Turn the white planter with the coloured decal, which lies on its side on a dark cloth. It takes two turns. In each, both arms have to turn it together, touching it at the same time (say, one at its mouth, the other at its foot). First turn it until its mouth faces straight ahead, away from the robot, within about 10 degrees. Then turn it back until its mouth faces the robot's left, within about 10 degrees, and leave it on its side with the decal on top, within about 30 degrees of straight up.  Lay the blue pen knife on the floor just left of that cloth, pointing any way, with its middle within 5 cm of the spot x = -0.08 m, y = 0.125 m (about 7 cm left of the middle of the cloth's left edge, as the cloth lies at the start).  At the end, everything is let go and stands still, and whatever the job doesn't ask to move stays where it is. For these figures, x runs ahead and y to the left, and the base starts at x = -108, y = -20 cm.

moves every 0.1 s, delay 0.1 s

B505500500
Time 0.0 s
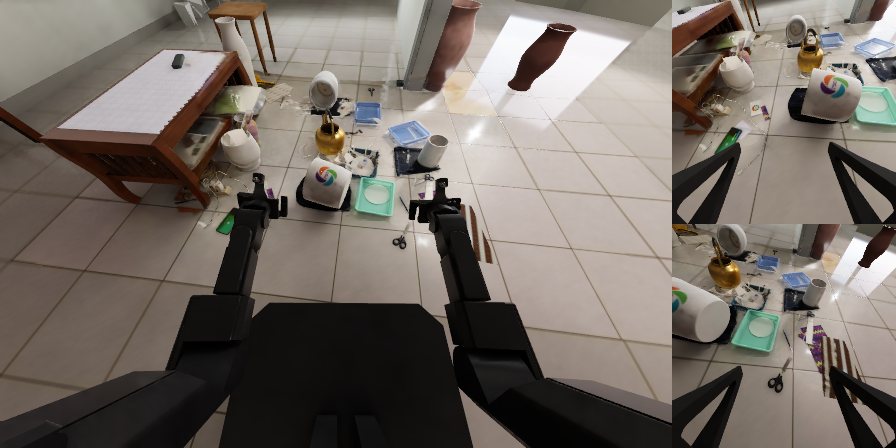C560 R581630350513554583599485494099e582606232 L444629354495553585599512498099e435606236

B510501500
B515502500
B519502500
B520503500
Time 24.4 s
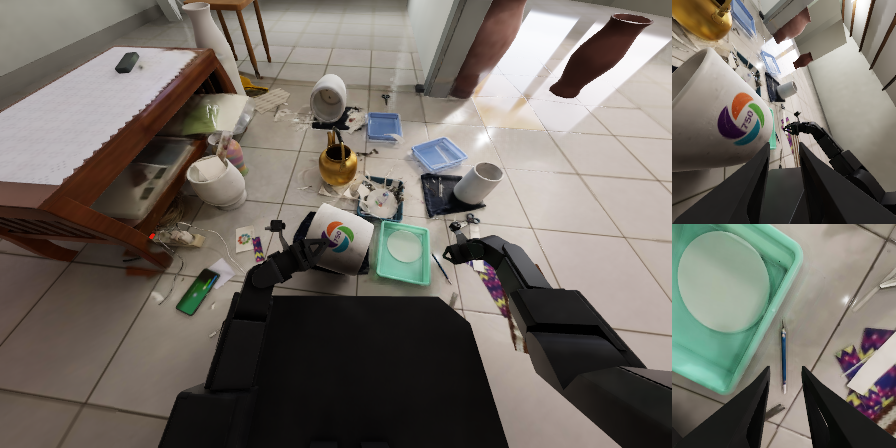C559 R604675316490598519596503529035e603592238 L489614304577526559546415477032e436604199

R497521499497499497500
R496520498497499498500
R497517500497499498500
R498514499497499498500
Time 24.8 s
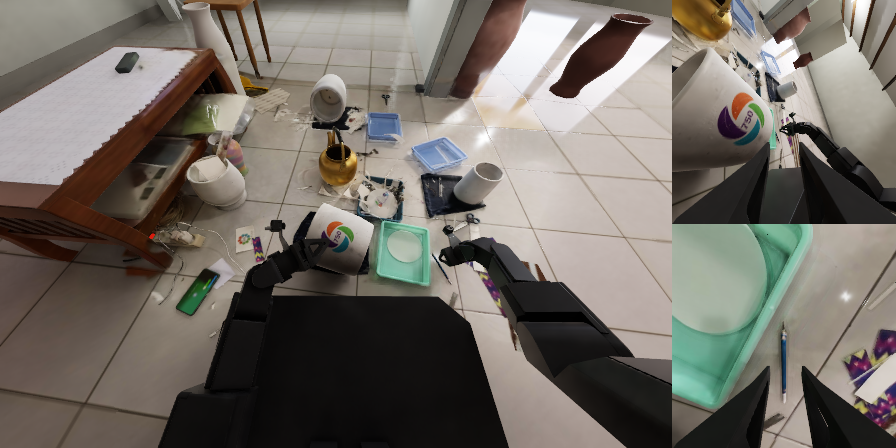C559 R604681315494598517595500530035e601592242 L489614304577526559546415477032e436604199

R497512500
R497511500
R497511500
R497511499
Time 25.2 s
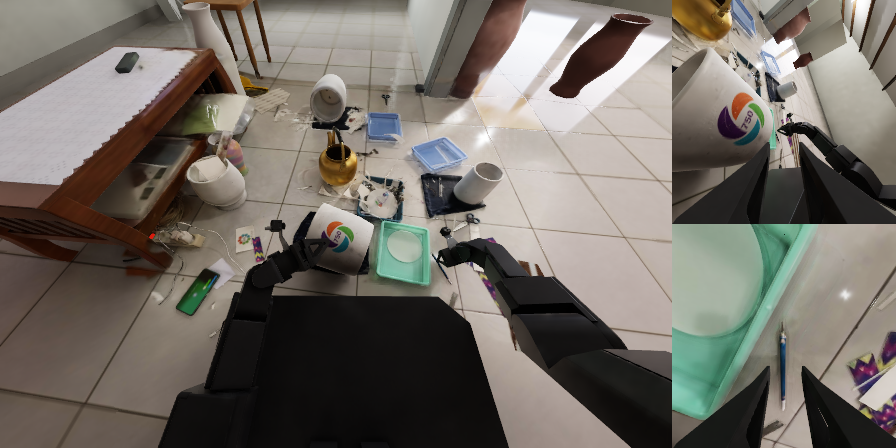C559 R604685316495599516595500531035e600591246 L489614304577526559546415477032e436604199

R496509500
R497506500
R497504500
R498503501
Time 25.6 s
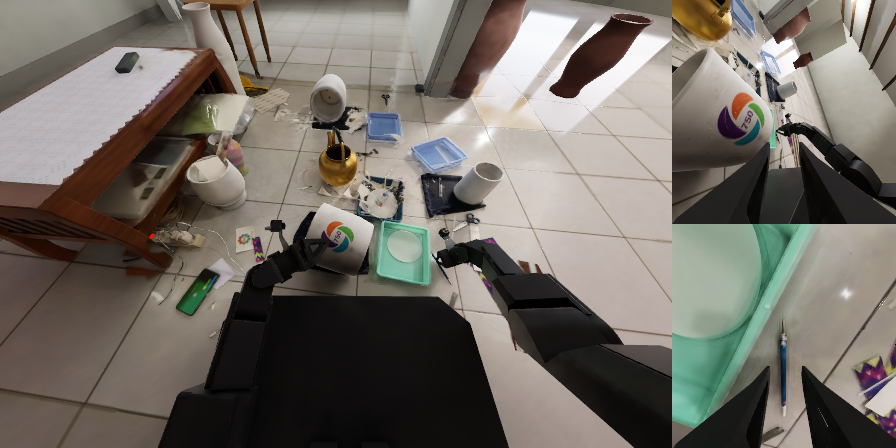C559 R604687315495599516595500530035e600591248 L489614304577526559546415477032e436604199

R497502501
R497502501
R497502501
R498501500
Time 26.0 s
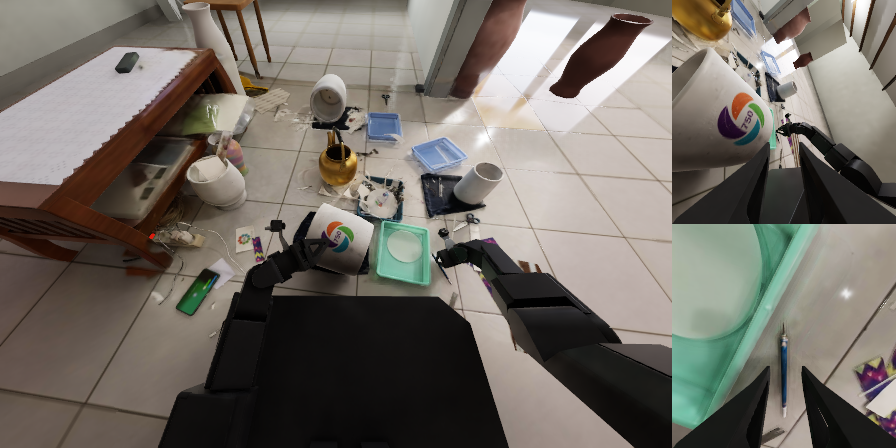C559 R603687316495599515595500531035e599591248 L489614304577526559546415477032e436604199

R500501500
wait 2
R500503499
R500505498
R500508497
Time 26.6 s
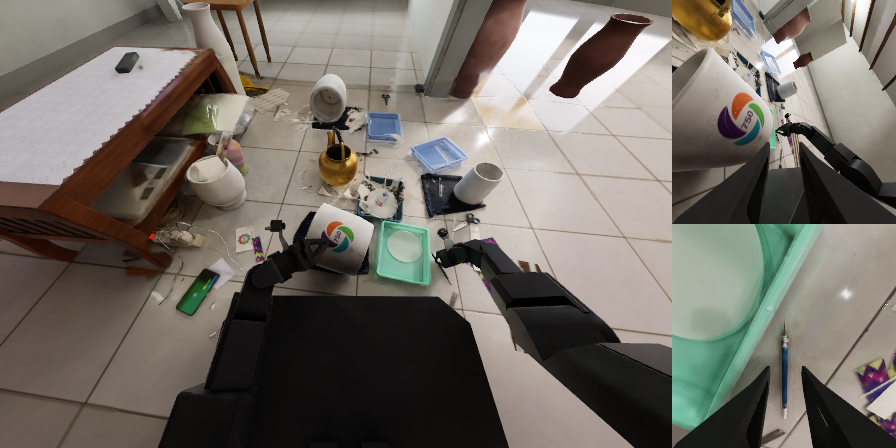C559 R603688316495599516595500531035e599591249 L489614304577526559546415477032e436604199

R500508497
R500506497
R501505497
R501504497
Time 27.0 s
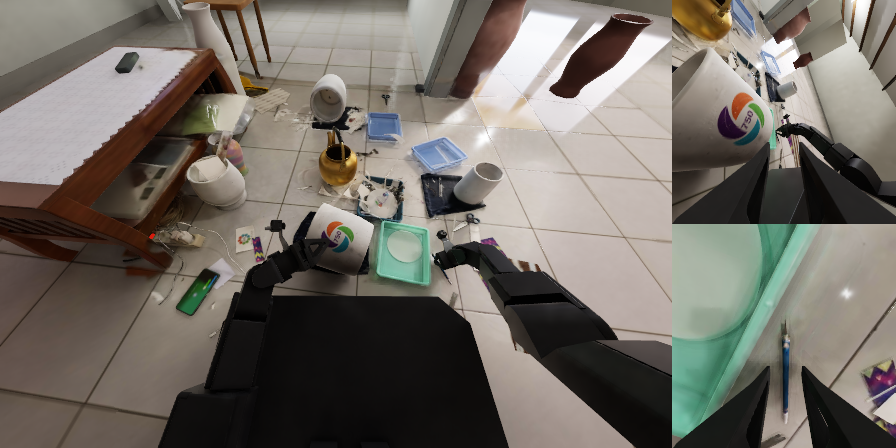C559 R603690315495599516595500531035e599591250 L489614304577526559546415477032e436604199

R501504497
R501504497
R501504496
R501504497
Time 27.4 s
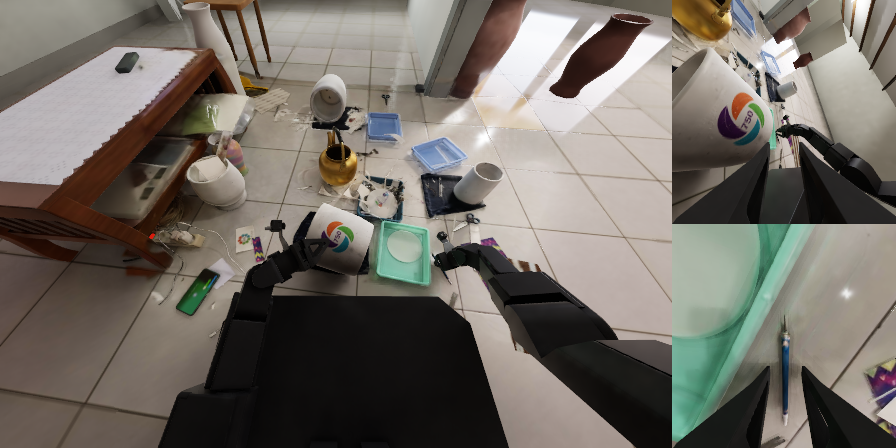C559 R603691314495599515595500531035e599591250 L489614304577526559546415477032e436604199

R501504497
R501504496
R500504497
R501504497
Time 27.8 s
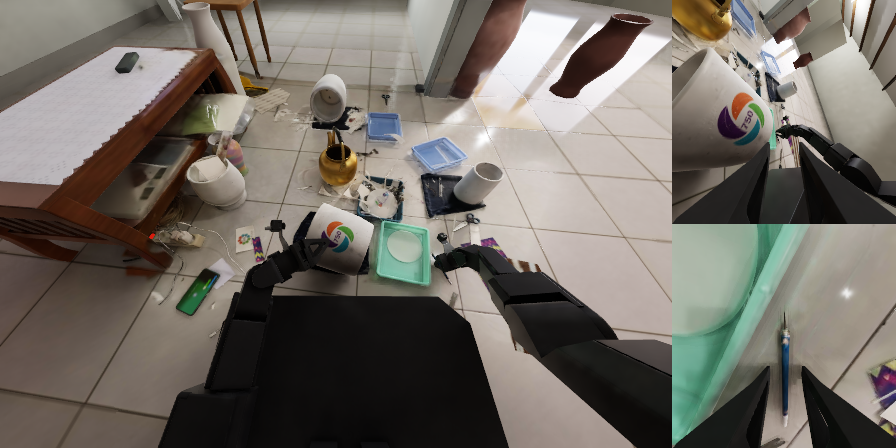C559 R604692313495599516595500531035e599591250 L489614304577526559546415477032e436604199

R501504496
R501504497
R500500500
hold
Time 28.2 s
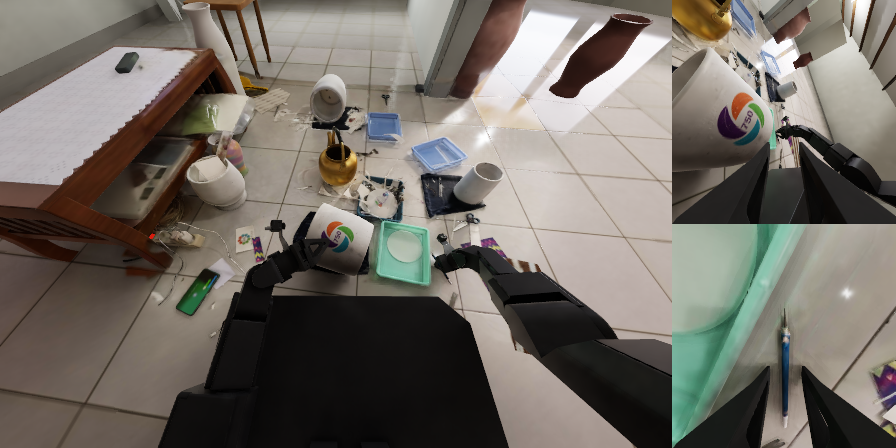C559 R604692313494599515595500531035e599591250 L489614304577526559546415477032e436604199

hold
hold
R501501499500500500487
R501502498500500500487
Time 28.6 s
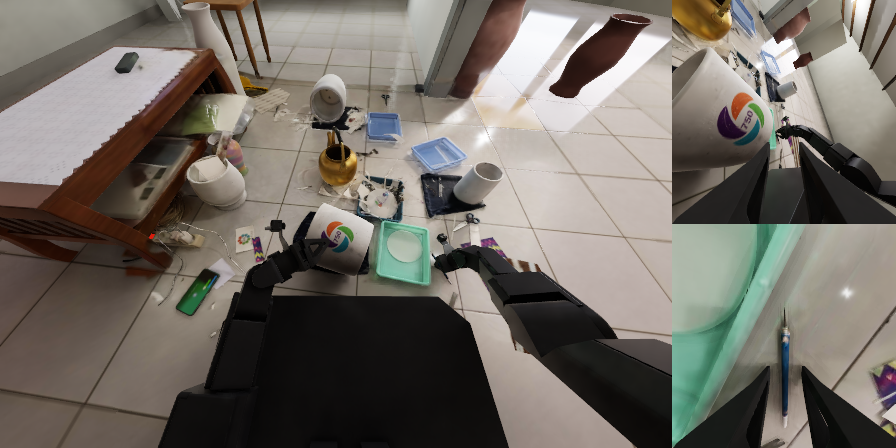C559 R604692313495599515595500531031e599591250 L489614304577526559546415477032e436604199

R501502498500500500470
R501502498500500500479
R500502499500500500491
R500502498500500500495
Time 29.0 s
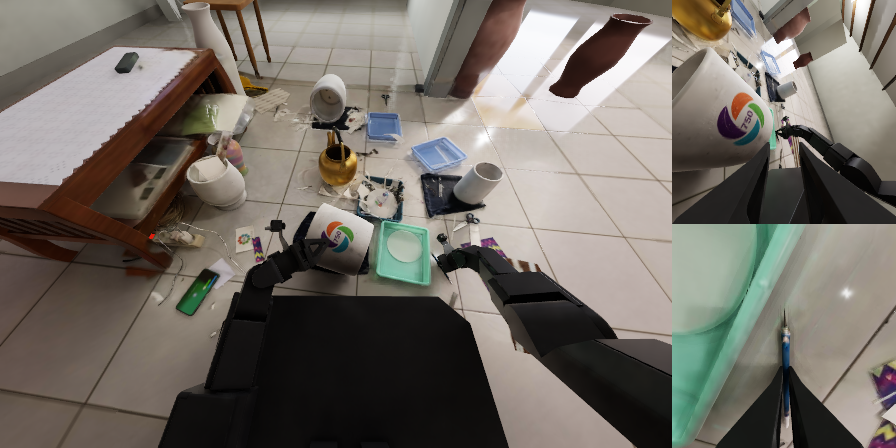C559 R604692313495599515595500531006e599591249 L489614304577526559546415477032e436604199

R500502498500500500495
R500502498500500500495
hold
R500501498
R500501498
R500502498
R500502498
R500502498
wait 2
R500490499
R500480499
R500467503502500501495 L501501500
R503456512504501502495
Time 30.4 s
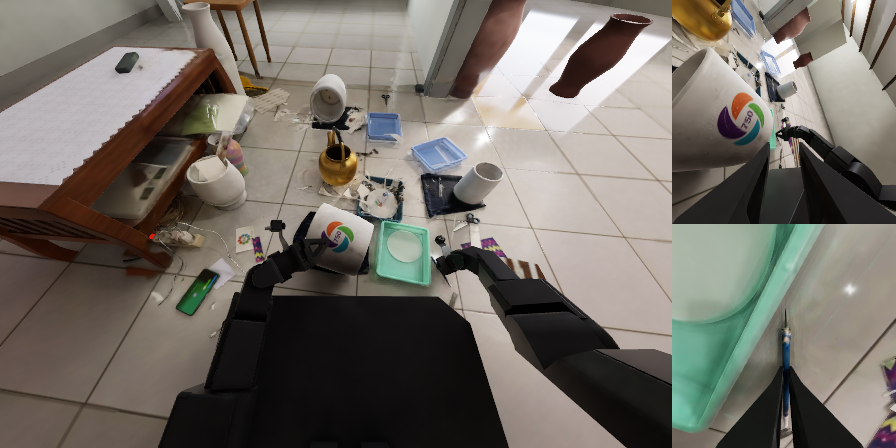C559 R600689308494599510595503531006e599593243 L489614304577526559546415477032e436604199

R508449518507501501495
R513463516506501499495
R508465514505501502495
R503460511503502507495 L501501500
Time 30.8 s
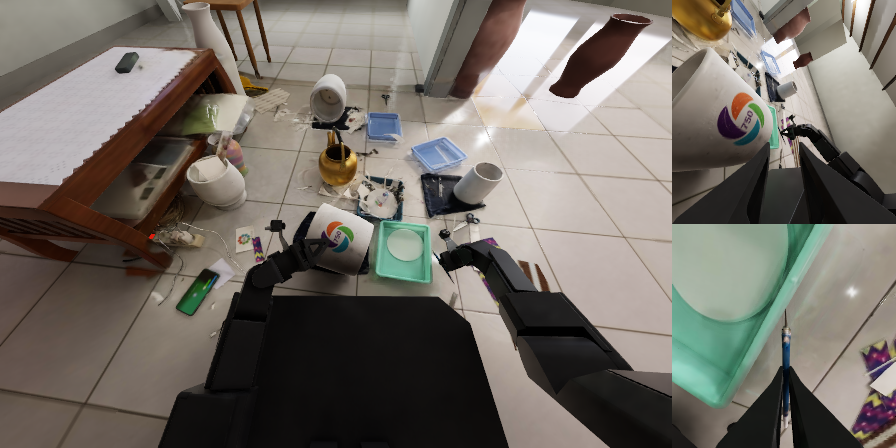C559 R598677310489599512595506531006e601593235 L489614304577526559546415477032e436604199

R503452512505502508495
R511468509504502503495
R507470508503501503495
R499465507502502506495 L501501501
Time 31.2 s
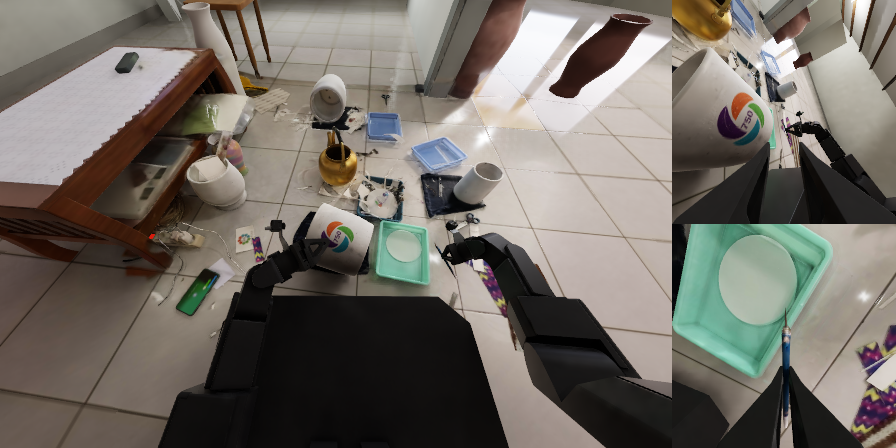C559 R594666311479597513594516530006e601594231 L489614304577526559546415477032e436604199

R495457510504502507495
R499469510504501504495
R495473509504501505495
R489470507502503507495
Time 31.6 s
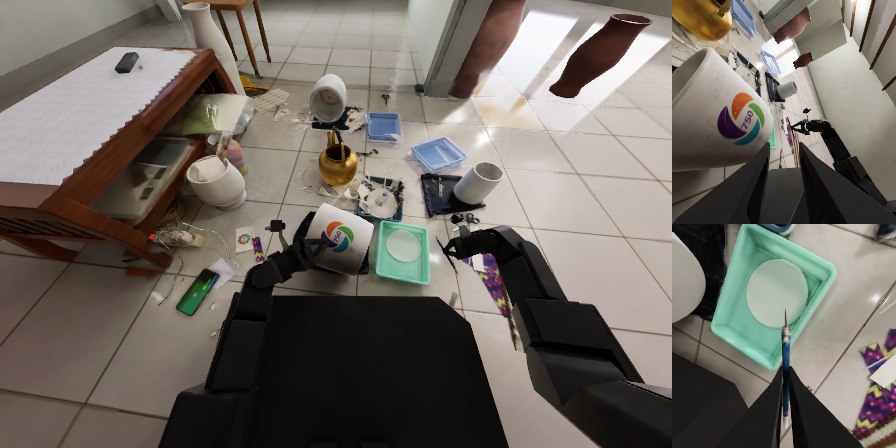C559 R591656313471595515593523530006e601594229 L489614304577526559547415477032e436604199

R485463509503503508495
R486474510504501506495e509495499
R484477508504501506495e511493499 L501501500
R483477500500499506495
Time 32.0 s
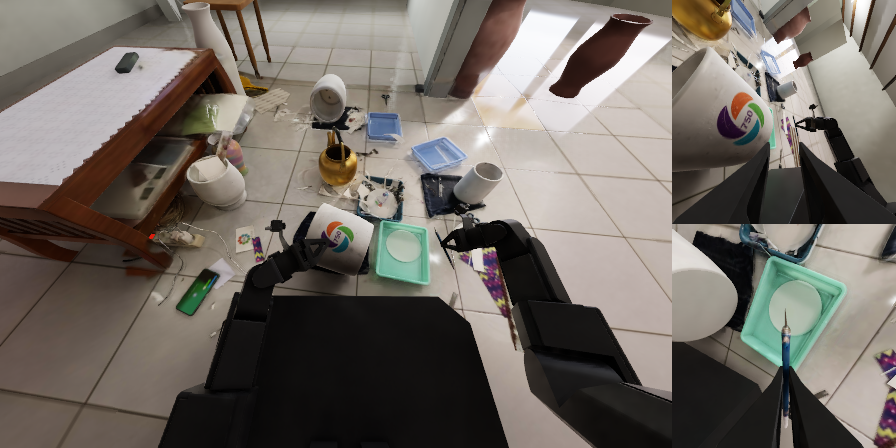C559 R582646314460590517590535526006e601594228 L489614304577526559546415477032e436604199

R482470504502500507495
R489477508504500504495e512492502 Le496500502
R484479508504501505495e514491503 L501501500e496501502
R479481501500499505495
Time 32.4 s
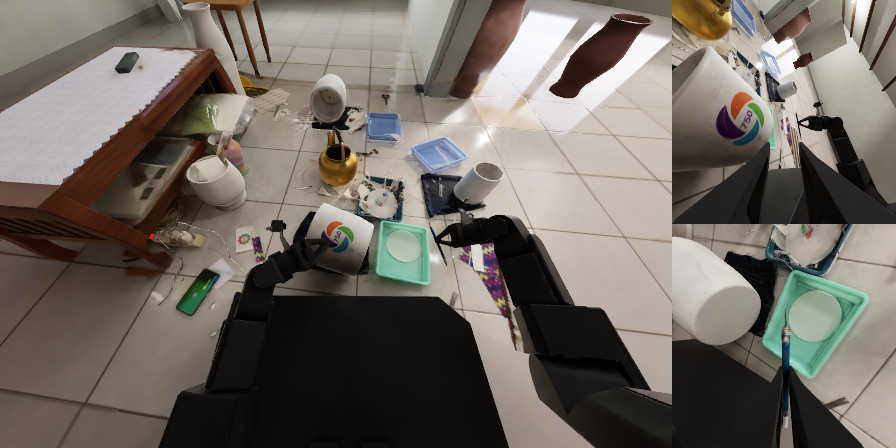C559 R574638316451585519586544525006e602593227 L490614304577525559546414477032e436604199

R476474504501500507495
R483480506503500505495e511493505 L498501501
R477482507503500506495e511492506 L498501501
R475484502501498505495
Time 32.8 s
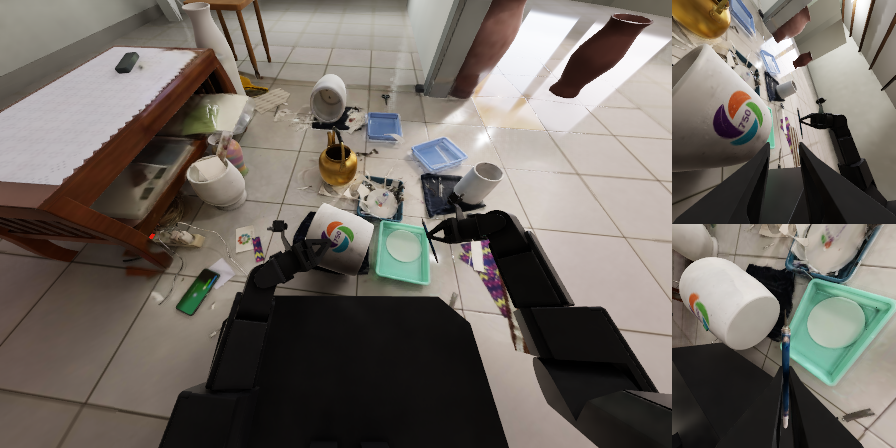C559 R564633316443580520582553523006e603593228 L490614304577526559546414477032e436604200

R474477507503500507495
R481483507503500505495e506495507
R474484507503500507495e505496509 L501500501
R472484505502499507495
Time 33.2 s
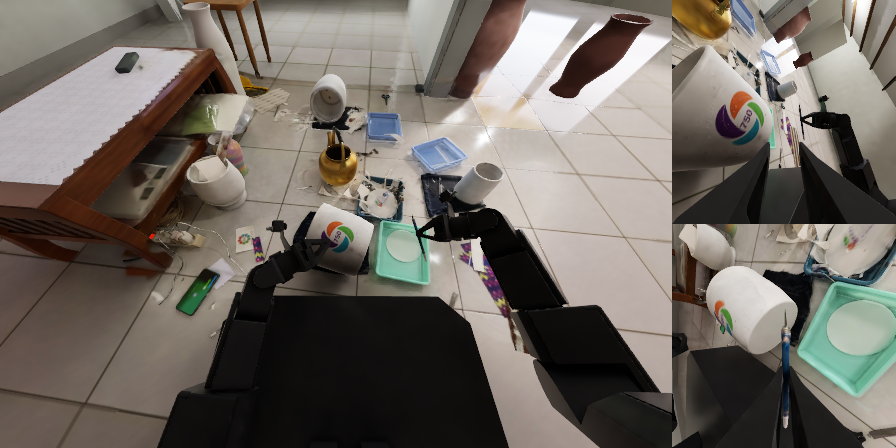C559 R554629316436574520577560522006e603593229 L489615304577526559546414477032e435604200

R472478509503500508495
R480483509503500505495
R471484508503500507495e496502511
R468485508503501509495e495502511 L501501501
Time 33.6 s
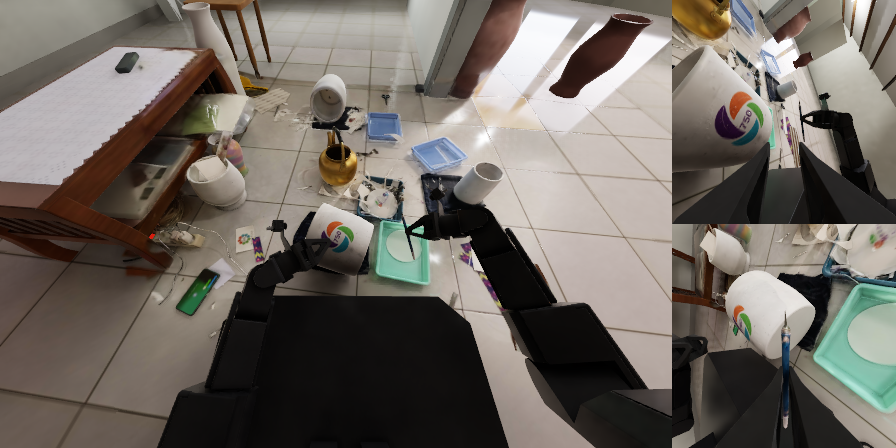C559 R545624317430567523571567521006e601594230 L490614304577526559546414477032e435604200

R464483507503499509495
R478486508503500506495
R472486507503500507495
R469486507502501508495
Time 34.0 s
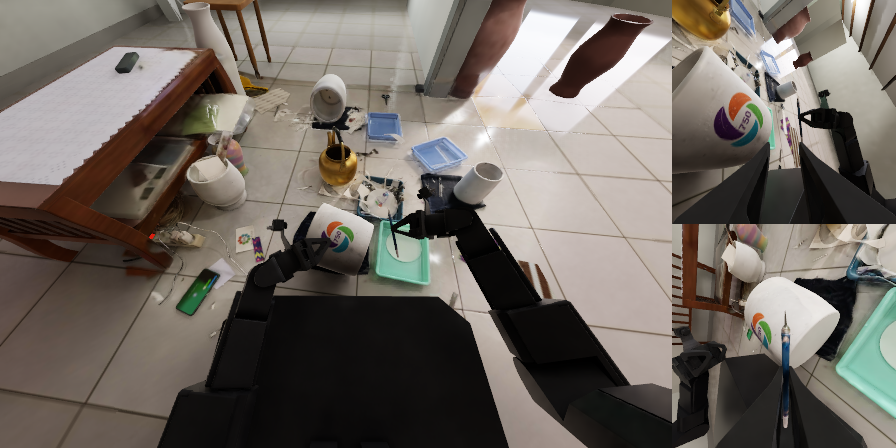C559 R535622318424561524565573521006e596596232 L490614304577525559546414477032e435604200

R459484507503500511495
R471486506503499508495
R475488507502500507495 L501501500
R472489508502502508495
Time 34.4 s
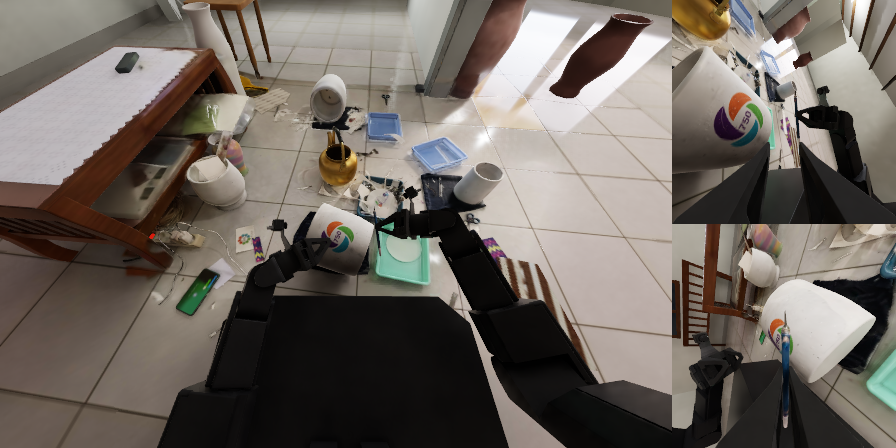C559 R524620318419553525558579521006e589600233 L490614304577526559546414477032e435604200

R459487507502501511495 L501501500500501500500
R471491504502500508495
R476494505501500504495
R474497506 L500501501
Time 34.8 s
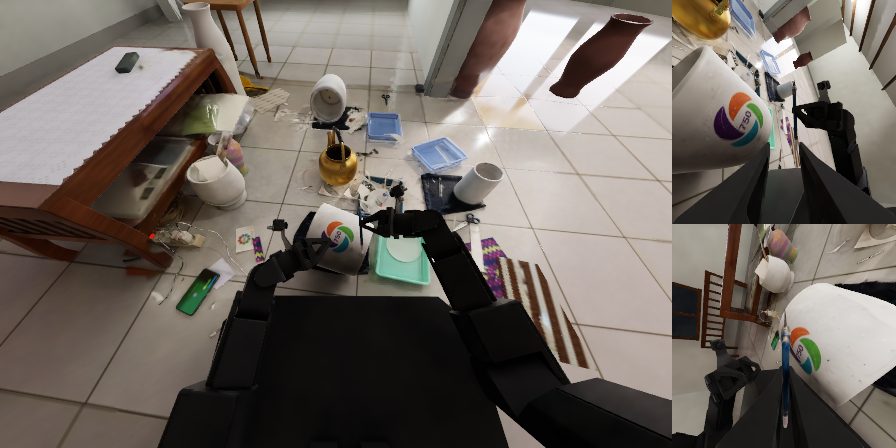C559 R512617319414543527549584522006e581603234 L490614304577526559546414477032e435605200

R462494505501500503495
R472492505502499503495
R484496506 L509504506
R491499508 L516506511
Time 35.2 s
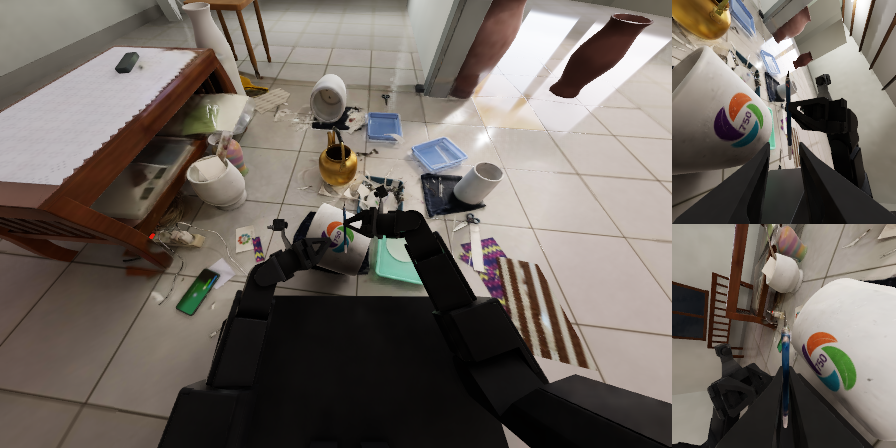C559 R501616319413541527547586522006e575605235 L490615305577526558547415477032e436605202

R491497507 L515505511
R494496506 L515503510
R499497507 L515504508
R502497507 L515503509
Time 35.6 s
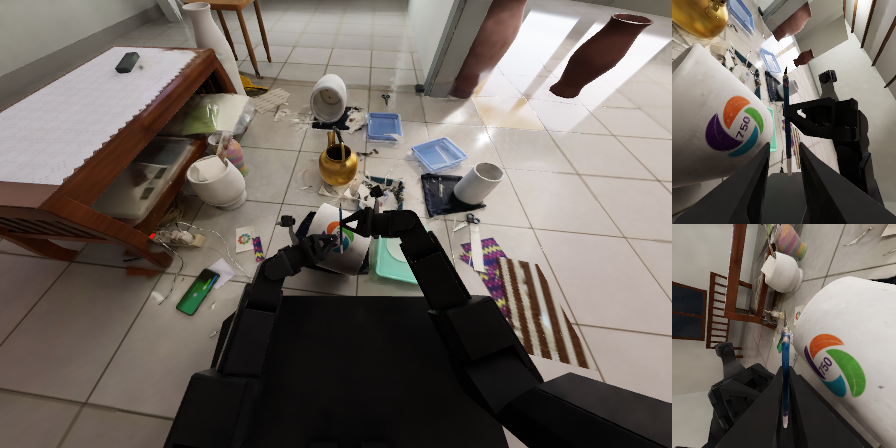C559 R498616319413541526546586522006e574605236 L494617308577527558547415476032e437606205

R501497507 L513502507e503503510
R501497507 L511502506e500502509
R501497507 L507501502
R501498505 L504502503
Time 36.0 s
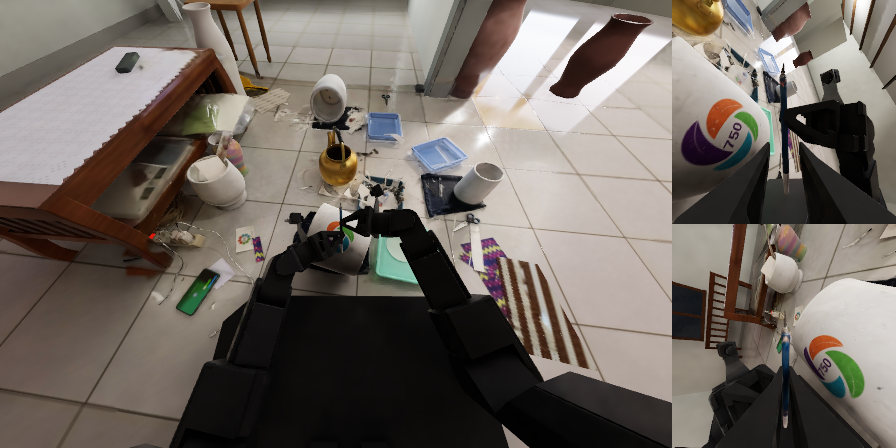C559 R498615320413541527547585522006e574605236 L499617311578526558546415476032e438607209

R501501502 L504503504
R501501501 L506503505
L506502504
L504502502e498501504
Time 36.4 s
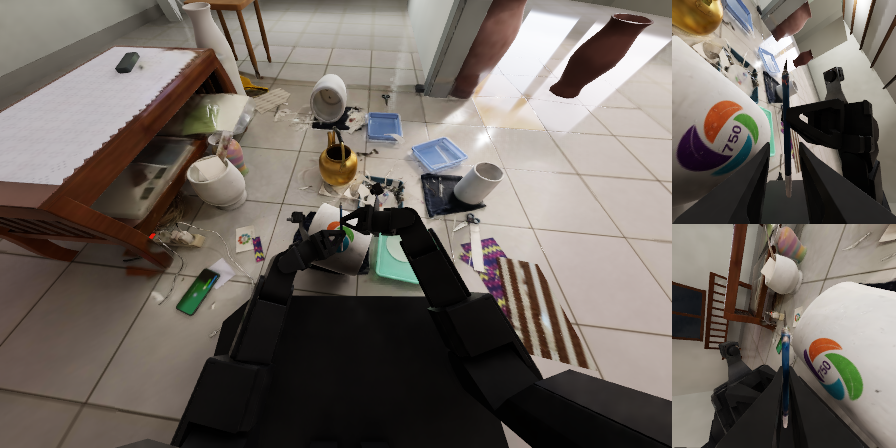C559 R498615320413541527547585522006e574605237 L500618312577526558547415476032e438607210

L504501501e498501503
L503500500
hold
L498501501500500500467
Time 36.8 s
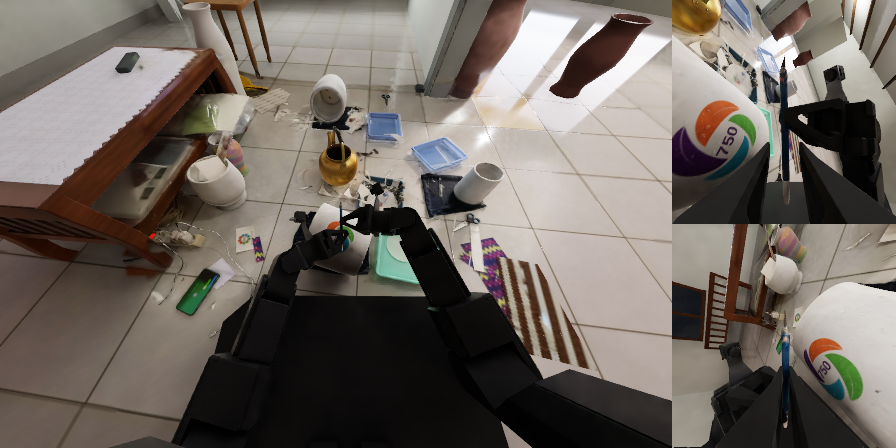C559 R498615320413541527547585522006e574605237 L501618312577526558546415476032e438607211

L498501501500500500467
L498501501500500500480
L498501501500500500494
L498501501500500500494
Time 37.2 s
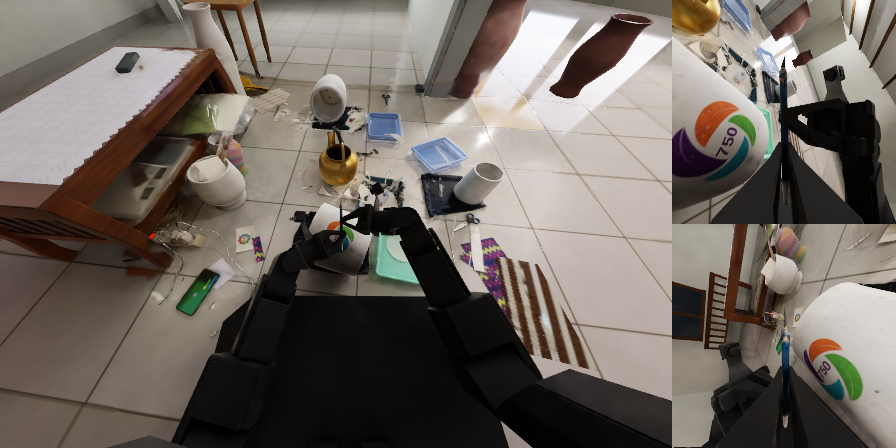C559 R498615321413541527547585522006e574605237 L501618312578525558546415476006e438607211

L498501501500499500494
L498501501
L499501500
hold
R500501500500500500521
R500501500500500500521
R505499498500500500518 L490500499
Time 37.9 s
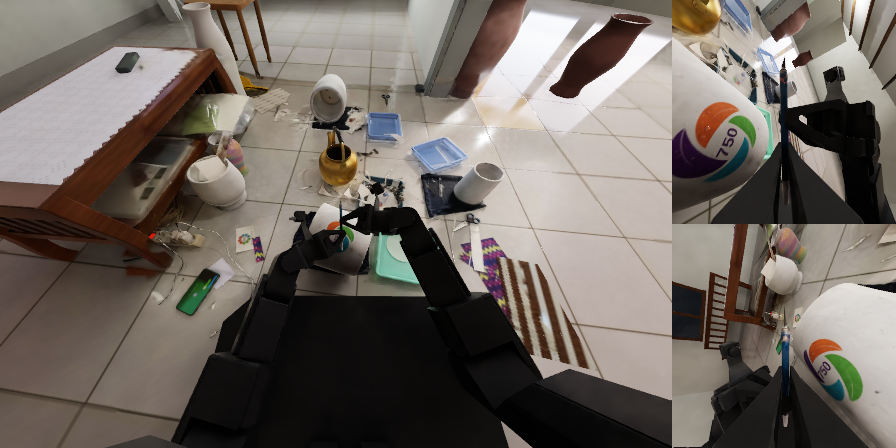C559 R498615321413541527547585523023e574605237 L501618313577525558546414476006e437607211

R511497497 L480499499
R518495495501499499540 L466499501500500505494
R523494495502499498540 L459498502500500509494
R528497494502499497540 L461493502501501509494
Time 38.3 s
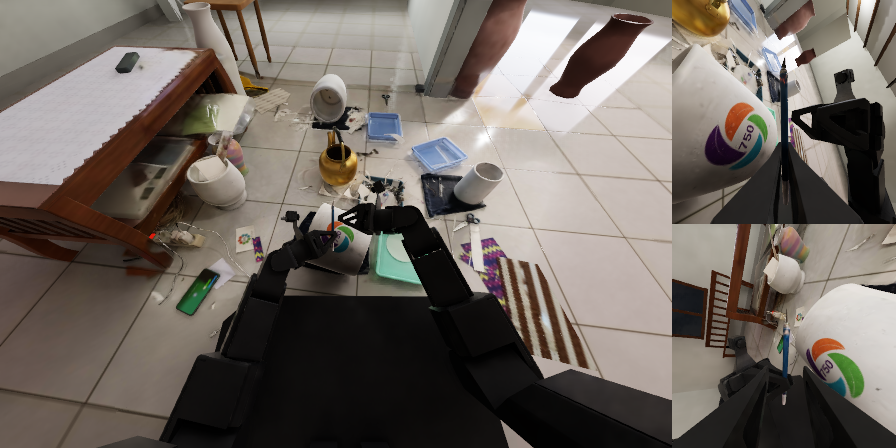C559 R501612320413541526547585525058e576605237 L491620313576531557551417477006e431606211

R528499493503496495540 L462491503501501510494
R527499493506494492531 L462493504501500510494
R525499496506494492515 L467491505502500509494
R524498496507493491500 L466493506502501510494
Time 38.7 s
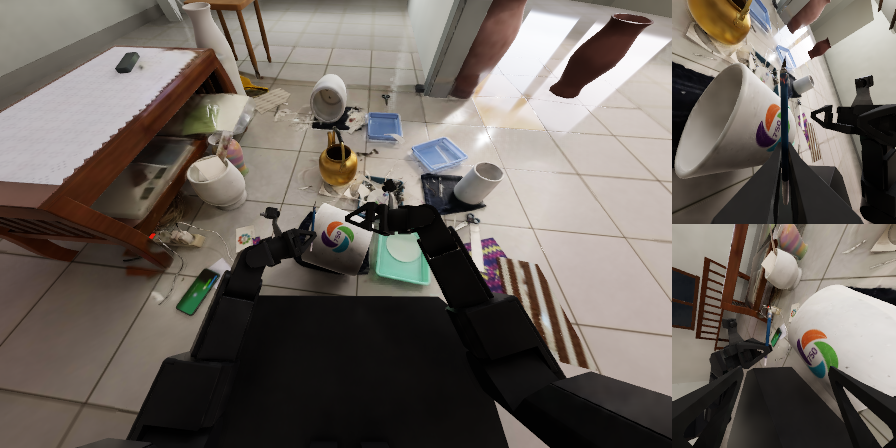C559 R509612317414546522551579533099e584602236 L477620313572542555561424479006e421603211

R524498497508492491500 L465494507502501511494
R524498498508493491500 L465495508502500510494
R524502497507493490500 L466497508502501510494
R522502495507491490500 L466500509501501511494
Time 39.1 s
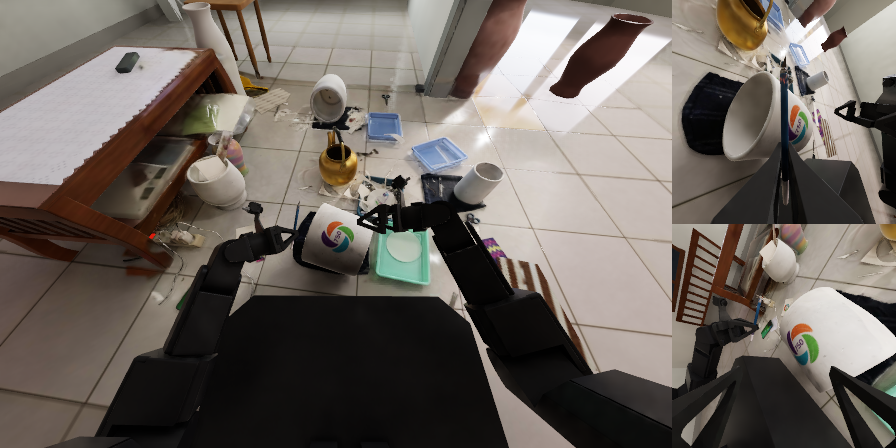C559 R517610316417553519555570545099e592598238 L465621314567551553570432477006e412600213

R522503496507492491500 L466502509501501511494
R523505497507493491500 L465507510500500510494
R523509496507492490500e529481506 L465513510499500511494
R522510497506493490500e528481507 L466512510499500510494
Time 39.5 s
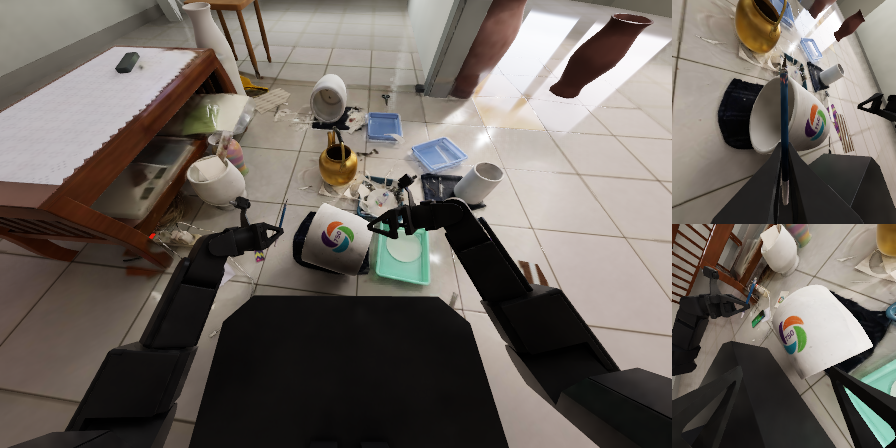C559 R522610315420558516556560557099e598594239 L454622317561559553578442476006e405597216

R524514498505493489500 L468514511499500510494
R521517497506492490500 L468519513499500511494
R519518497505493491500 L472519512499501510494
R519520498505494490500 L476523512499501510494
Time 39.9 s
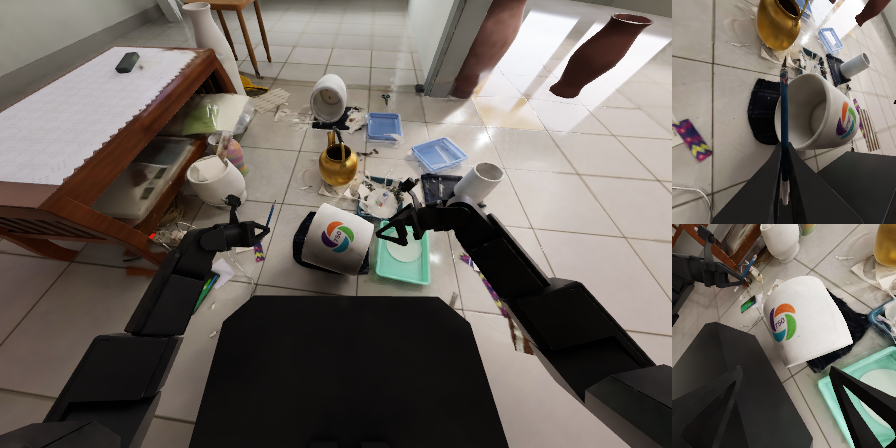C559 R529614313426566514555546570099e605589241 L440629322551569552586454476006e399593220

R517523499506493490500 L479528511498501511494
R513521498504493492500 L485528509497501509494
R512523499504494491500 L487530510498502509494
R511524499506493489500 L488534511498502511494
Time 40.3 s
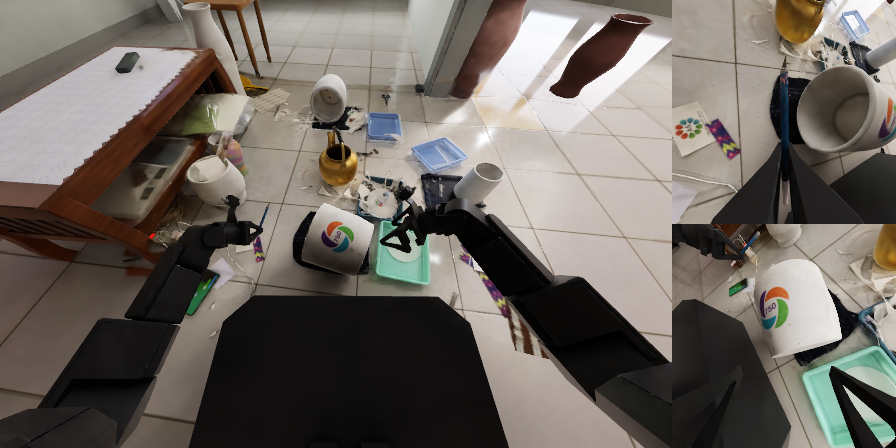C559 R532621313433573514552532579099e607587242 L432639326541575551591467475006e397592226

R509522498504493491500 L490532509497501509494
R507522498504493492500 L494533508498501509494
R507525500506493490500 L496537509498502511494
R505523498505493491500 L502535507497502508494
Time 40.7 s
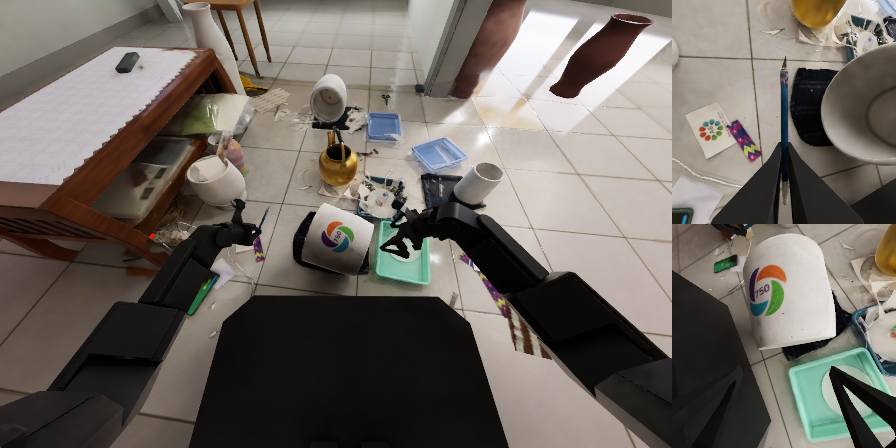C559 R534629313441579514546518587099e607586244 L426651330529582550595482475006e398592233

R501522497505493492500 L506535508497501507494
R500522499506492492500 L510539508498501507494
R499520498504493493500 L514537506498502506494
R496521498503495495500 L514538504497502502494
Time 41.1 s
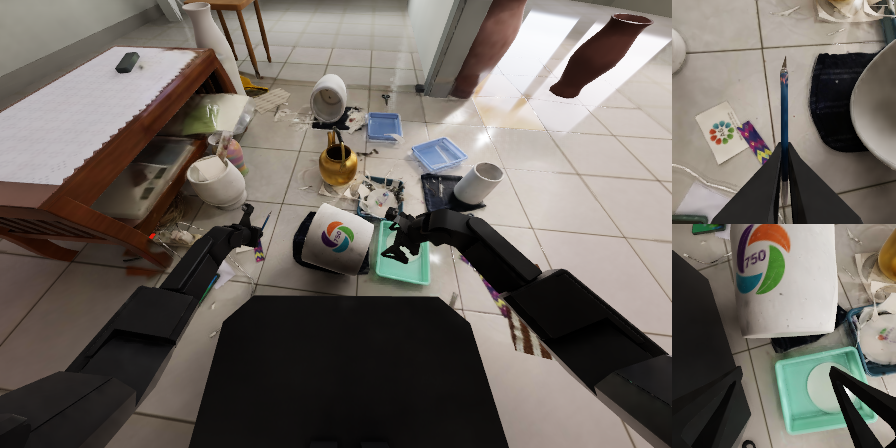C559 R535637313450585516539506592099e607587246 L425663334519585548596494474006e400592240

R493522498503495496500 L513539505
R493522497501495496500 L512540505
R494520498500497498500 L514538502
R495517500 L515534500
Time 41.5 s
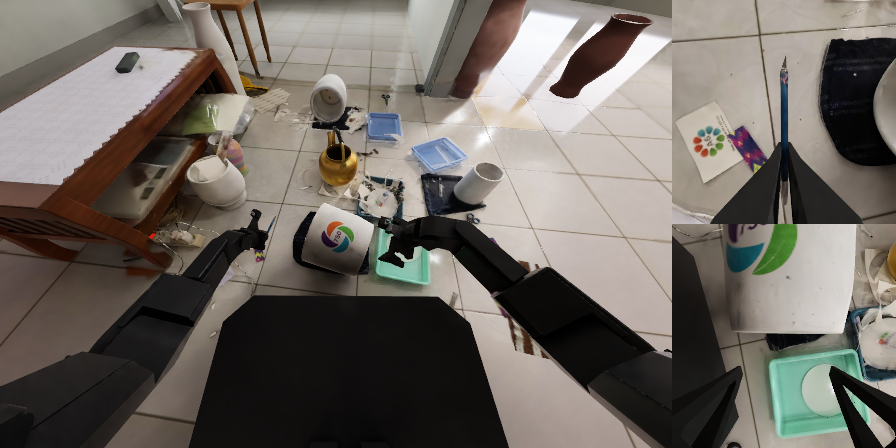C559 R533643314453586517534499594099e605588247 L425676337519585549596494474006e405593248

R497517498 L515529500
R496515497 L515524501
R497512497 L515520501
R497510497 L515517500
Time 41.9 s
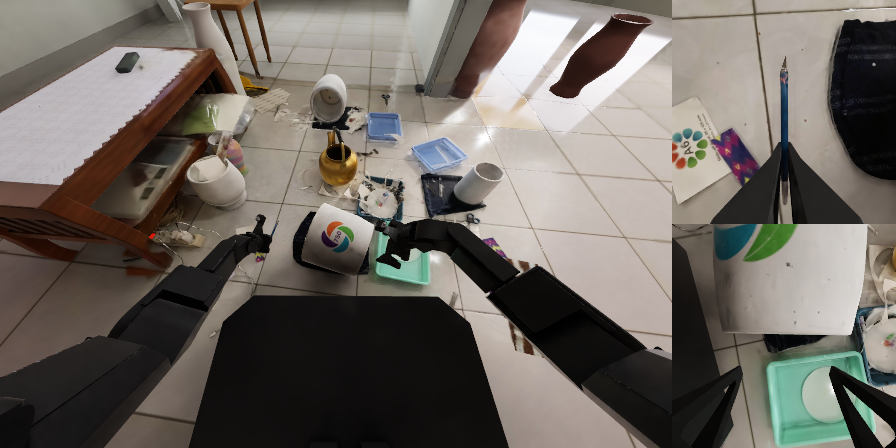C559 R533648314453586517534500594099e603589248 L425684337518586548596494474006e409593254

R498508498 L515512499
R498508498 L515510500
R497507498 L516509502
R497507498 L517510503
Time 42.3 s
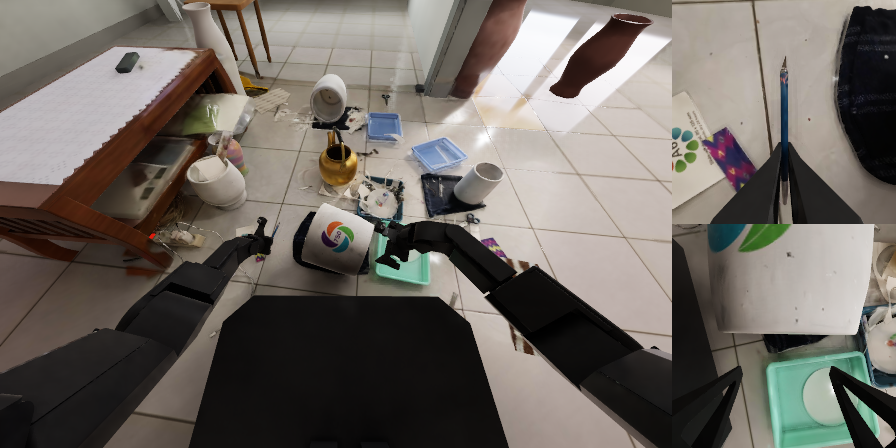C559 R533649314453587517534500594099e603589248 L425687337518586548597494475006e411593258

R497507498 L517511502
R498507498 L517511500
R498506498 L515507500
R498505498 L515504500
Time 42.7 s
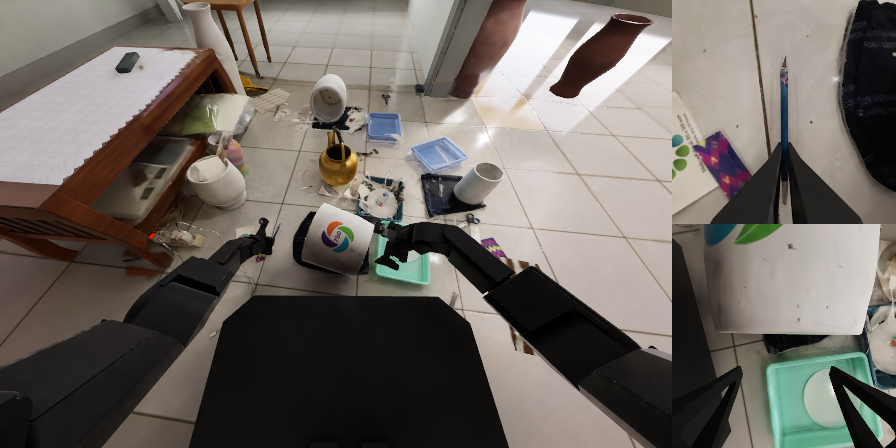C559 R533651314453587517534500594099e602589248 L426690338518586547597494475006e412593261

R497503498 L516502502
R497503498 L516502502
R497503498 L516502502
R497503498 L513501502
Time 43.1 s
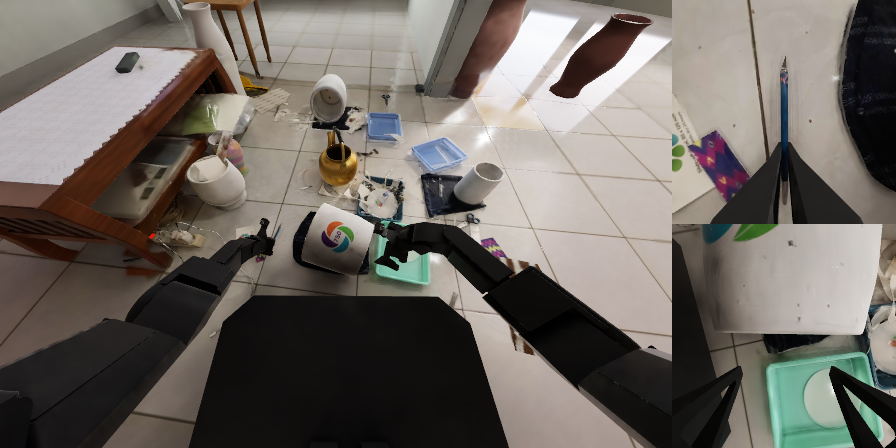C559 R532651313453587517534500594099e602589248 L428690338519586547596493474006e413593261

R498502499 L506501501
hold
hold
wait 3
L501501500500500500520
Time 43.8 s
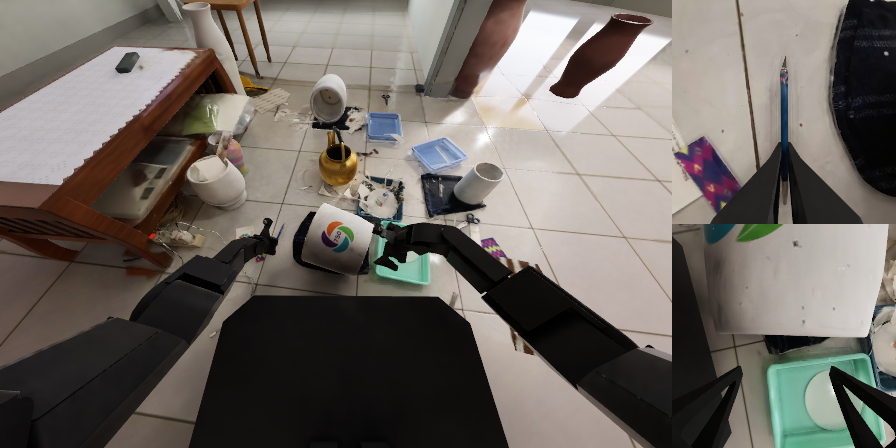C559 R532651313453587516533500594099e602589249 L429690338520586547596493473006e414593262

L501500500500500500520
L502491499500500500517
L503482499
L506472499501494495500
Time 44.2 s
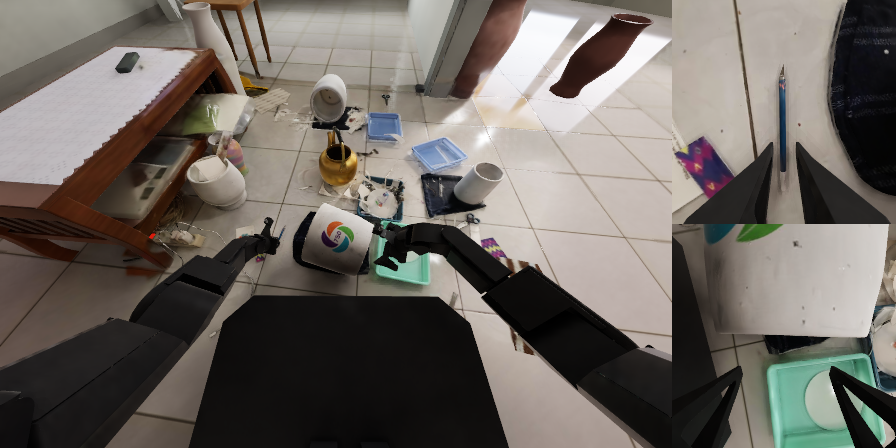C559 R532651313453587516533500594099e602589249 L434688338521587545595492471025e414594259

L498470496500487493500
L496468497500484492540
L500470497500484491540
L505471498500484490540
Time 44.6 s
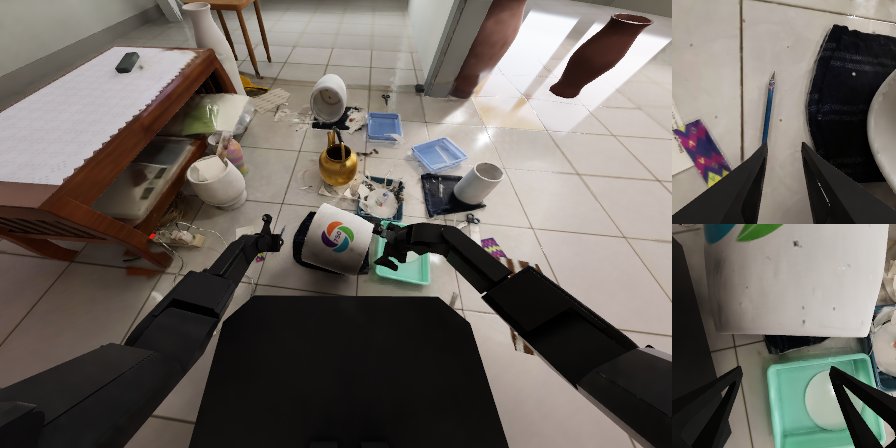C559 R532651313453587516533500594099e602589249 L434679335520587544598482491057e414598247

L510473496499484489540
L518475494499484488530
L520476494499484488515
L517476494499484489500
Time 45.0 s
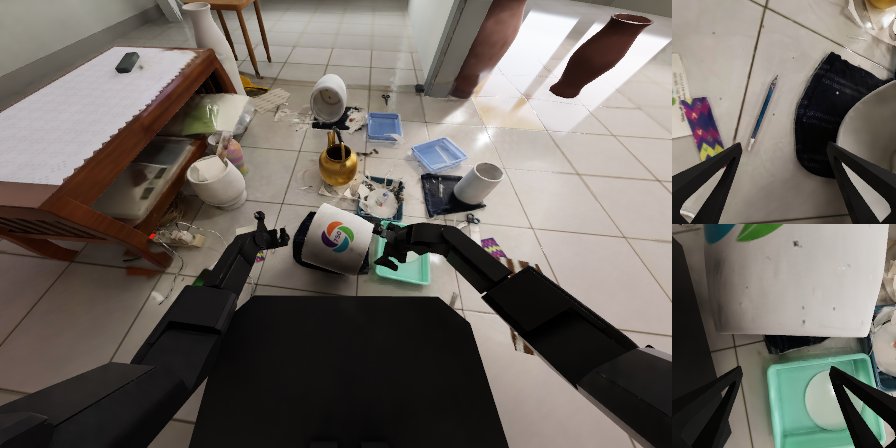C559 R532651313453587516533500594099e602589249 L439671332521587544594470514098e418602239

L515476494499484489500
L516476494499484489500
L516477493498484489500
L517477494498484488500
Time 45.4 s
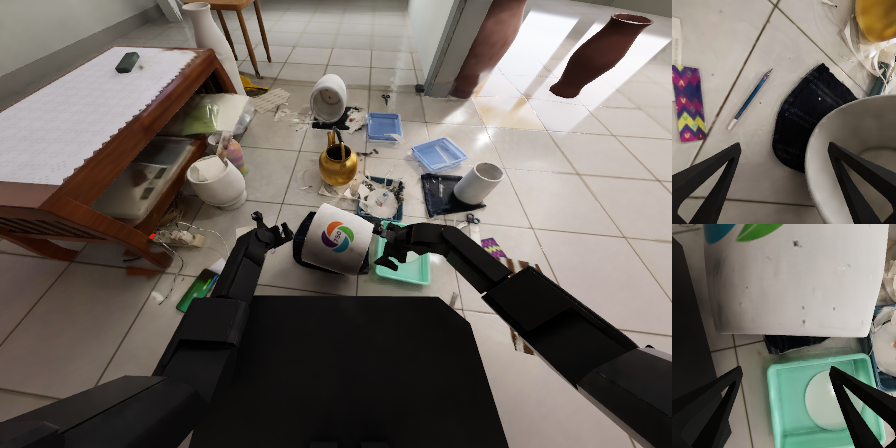C559 R532651313453587516533500594099e602589249 L445664330522587544584460536098e426605233

L516477495498484488500
L515478495498484489500
L516478495498483489500
L516478495498483489500
